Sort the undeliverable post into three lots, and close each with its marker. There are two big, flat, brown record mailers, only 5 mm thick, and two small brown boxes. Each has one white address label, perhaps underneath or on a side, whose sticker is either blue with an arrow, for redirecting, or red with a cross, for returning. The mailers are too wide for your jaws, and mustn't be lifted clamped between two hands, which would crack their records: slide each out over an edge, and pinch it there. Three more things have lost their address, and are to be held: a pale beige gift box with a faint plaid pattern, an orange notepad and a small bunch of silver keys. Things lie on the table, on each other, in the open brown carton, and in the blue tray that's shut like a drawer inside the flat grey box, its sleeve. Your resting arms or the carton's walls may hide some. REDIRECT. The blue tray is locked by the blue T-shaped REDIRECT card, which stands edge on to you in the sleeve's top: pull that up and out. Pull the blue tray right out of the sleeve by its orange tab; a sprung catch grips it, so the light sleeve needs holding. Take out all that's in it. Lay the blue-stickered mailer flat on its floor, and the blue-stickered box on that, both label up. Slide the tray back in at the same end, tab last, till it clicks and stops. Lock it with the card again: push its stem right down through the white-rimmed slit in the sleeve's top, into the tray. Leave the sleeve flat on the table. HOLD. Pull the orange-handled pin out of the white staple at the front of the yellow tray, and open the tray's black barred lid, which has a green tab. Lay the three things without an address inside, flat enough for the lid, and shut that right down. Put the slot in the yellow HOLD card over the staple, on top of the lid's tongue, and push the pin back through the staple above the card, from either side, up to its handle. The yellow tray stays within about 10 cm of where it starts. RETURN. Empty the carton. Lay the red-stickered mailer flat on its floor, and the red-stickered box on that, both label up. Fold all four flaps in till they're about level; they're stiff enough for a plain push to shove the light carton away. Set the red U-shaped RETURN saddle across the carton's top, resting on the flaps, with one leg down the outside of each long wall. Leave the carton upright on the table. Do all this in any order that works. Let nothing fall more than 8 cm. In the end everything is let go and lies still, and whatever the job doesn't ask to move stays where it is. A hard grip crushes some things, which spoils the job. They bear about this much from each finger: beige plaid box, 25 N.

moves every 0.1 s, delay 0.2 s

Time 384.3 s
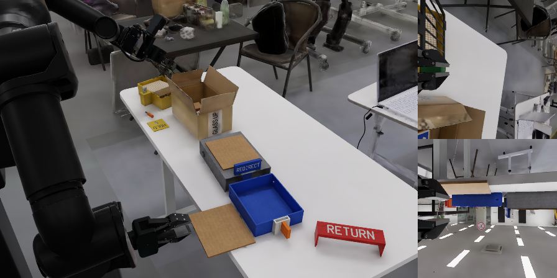C534 R486679422593500537500400500031e450617351 L463652601562559553565500424008e359574569

L478532483502500498500
L479536484
L485527489
L489522492
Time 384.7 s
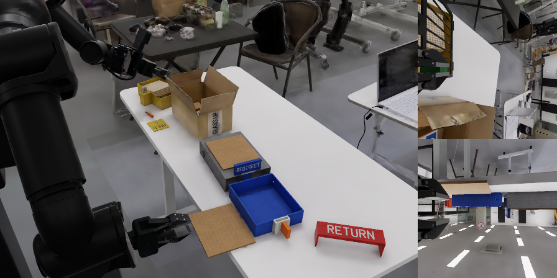C534 R486679422593500537500400500031e450617351 L456661595566551556565499424008e358578568

L492520495
L492520495
L494515496
L494513497
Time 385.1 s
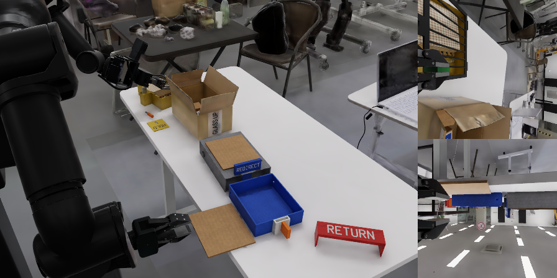C534 R486679422593500537500400500031e450617351 L453667593566551556565500424008e359581568

L495512497
L495510498
L496509498
L496510498
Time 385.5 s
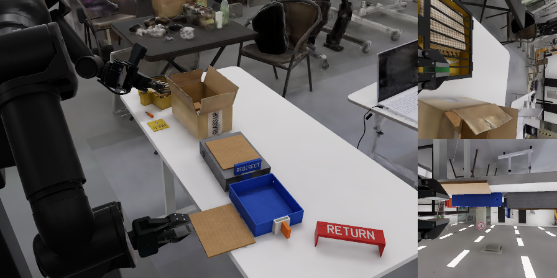C534 R486679422593500537500400500031e450617351 L453670593566551556565500424008e361583568

L496511498
L496509498
L497506499500500501518e497505498
L497504499500500501518e496504498
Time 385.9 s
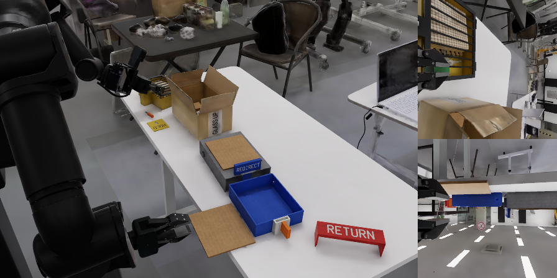C534 R486679422593500537500400500031e450617351 L452673592565551556565500424008e361585567

L498502499500500500514
L501500499500501500505
hold
hold
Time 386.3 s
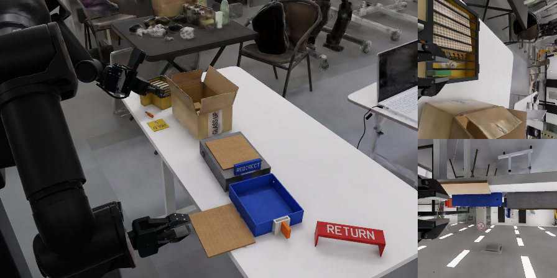C534 R486679422593500537500400500031e450617351 L451674592565552556565500424024e360586567

hold
hold
hold
hold
